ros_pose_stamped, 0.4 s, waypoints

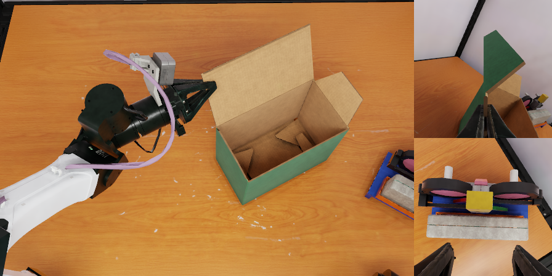R 166 -420 183, 42 -30 -86, -53 -85 3, 51. L 349 2 248, 47 -88 0, -78 -42 46, 2. Camera -7 -6 850, 40 2 -92, 0 -100 -2
right_pose: {position: {x: 0.1665, y: -0.4202, z: 0.1828}, orientation: {x: 0.928, y: -0.262, z: 0.251, w: 0.088}}
right_gripper: {position: 0.0512}
left_pose: {position: {x: 0.3491, y: 0.0020, z: 0.2475}, orientation: {x: 0.676, y: -0.209, z: 0.503, w: 0.496}}
left_gripper: {position: 0.0024}

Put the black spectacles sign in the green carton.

right_pose: {position: {x: 0.1742, y: -0.4208, z: 0.1992}, orientation: {x: 0.916, y: -0.267, z: 0.286, w: 0.084}}
right_gripper: {position: 0.0520}
left_pose: {position: {x: 0.3479, y: 0.0005, z: 0.2479}, orientation: {x: 0.675, y: -0.210, z: 0.501, w: 0.499}}
left_gripper: {position: 0.0000}
